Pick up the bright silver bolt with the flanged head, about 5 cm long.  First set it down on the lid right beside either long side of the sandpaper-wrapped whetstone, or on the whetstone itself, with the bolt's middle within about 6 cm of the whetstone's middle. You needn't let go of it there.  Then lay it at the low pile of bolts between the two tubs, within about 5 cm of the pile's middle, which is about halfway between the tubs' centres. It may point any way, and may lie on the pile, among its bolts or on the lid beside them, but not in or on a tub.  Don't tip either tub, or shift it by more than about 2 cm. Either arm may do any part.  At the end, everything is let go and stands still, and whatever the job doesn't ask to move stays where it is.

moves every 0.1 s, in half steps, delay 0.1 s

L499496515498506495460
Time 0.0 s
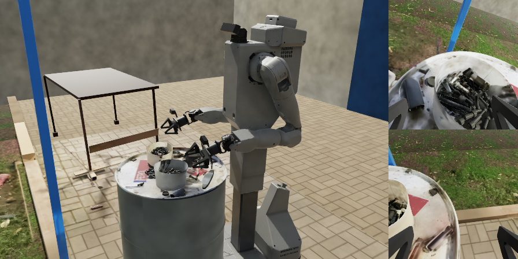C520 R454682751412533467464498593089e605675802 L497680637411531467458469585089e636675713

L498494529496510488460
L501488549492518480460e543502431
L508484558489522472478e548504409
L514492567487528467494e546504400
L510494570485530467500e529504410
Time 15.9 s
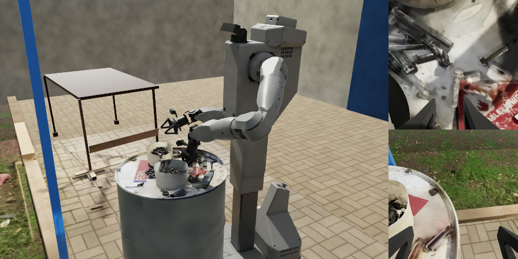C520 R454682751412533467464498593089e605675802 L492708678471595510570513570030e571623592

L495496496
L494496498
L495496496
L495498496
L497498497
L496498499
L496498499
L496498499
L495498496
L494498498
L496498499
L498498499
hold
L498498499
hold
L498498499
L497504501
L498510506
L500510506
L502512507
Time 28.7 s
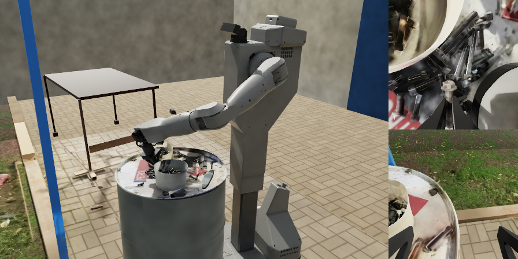C520 R454682751412533467464498593089e605675802 L454705671535591520582481446007e530622620

L496510500e504516508
L496510500e504516508
L499506504
hold
L494492500
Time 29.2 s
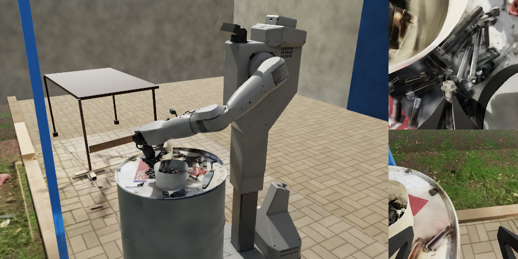C520 R454682751412533467464498593089e605675802 L454708671535591520582481446007e530625621

L494492500
L496494500
L497496501
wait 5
L498504499
L497512501
L499512504
L501514503
L499516502
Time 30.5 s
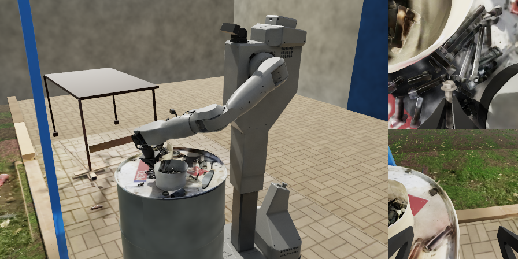C520 R454682751412533467464498593089e605675802 L453708671535592520582481445007e530625622

L500516500
L504518501
L504518501
L504516501
L504518501
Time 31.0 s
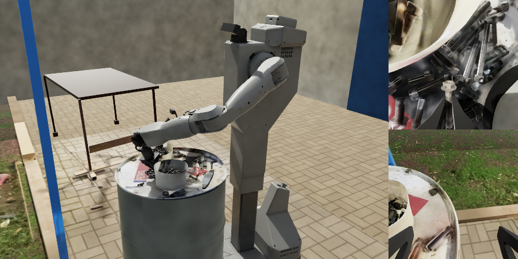C520 R454682751412533467464498593089e605675802 L453711671534592520582481446007e529626623

L502518501
L504516500
L504518501
L504520501
L504518501e505518508
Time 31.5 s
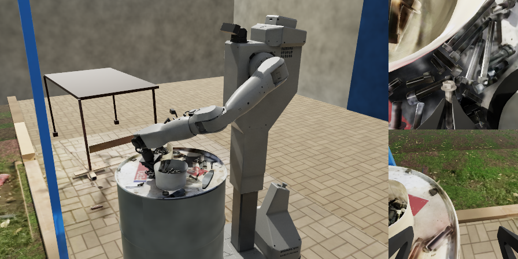C520 R454682751412533467464498593089e605675802 L453713671534592521582481445007e529627624

L500500500
L500500500
hold
hold
L502502501500500500514
L502502501500500500514
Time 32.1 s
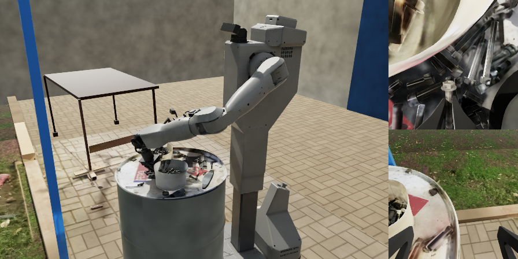C520 R454682751412533467464498593089e605675802 L452714672534592520582482445008e530628625

L501500498500500500511
L501498498
L502482501
L503466499
L500426500
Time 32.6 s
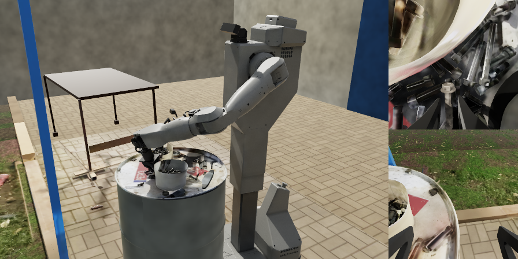C520 R454682751412533467464498593089e605675802 L453712673535592520581481444019e530627624

L496394492
L492380488
L492380488
L498432493e499454474
L502478494e499474487
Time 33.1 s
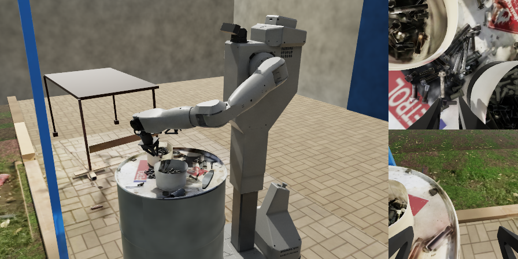C520 R454682751412533467464498593089e605675802 L452688672535592520581482444019e530618617

L501502492
L507510498
L505508498
L503504499
L503504499
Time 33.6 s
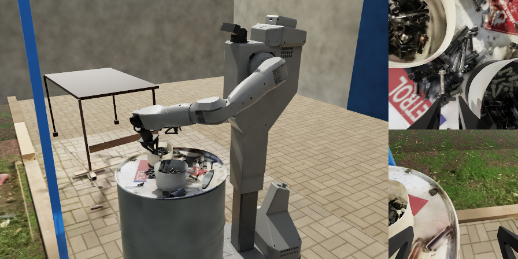C520 R454682751412533467464498593089e605675802 L452686672534592520581482444019e529615616

L503504499
L503504499
L503504499
L503502499
hold
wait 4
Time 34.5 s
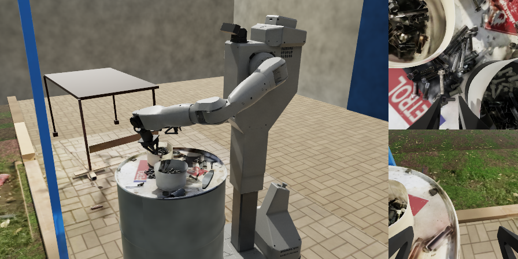C520 R454682751412533467464498593089e605675802 L452686672534592520581482445019e529615616

hold
hold
hold
hold
hold
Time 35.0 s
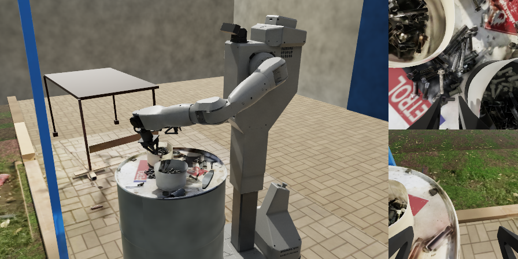C520 R454682751412533467464498593089e605675802 L452686672534592520581482445019e530615616

hold
hold
hold
hold
hold
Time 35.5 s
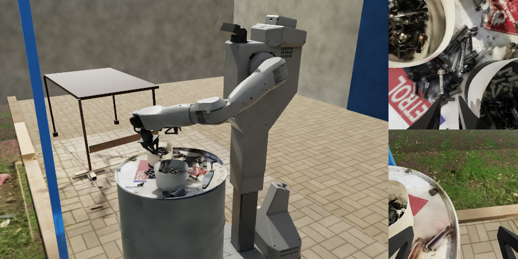C520 R454682751412533467464498593089e605675802 L452686672534592520581482445019e530615616

done
